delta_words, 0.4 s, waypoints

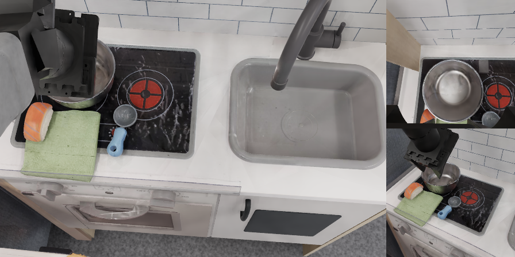R -176 518 293, -7 83 55, 99 11 -4, 49. Camera 675, 0 91 40, 100 0 0

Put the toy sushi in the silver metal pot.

R left 62 down 23 near 61 tipnear 1 cw 3 tipright 7 open 5
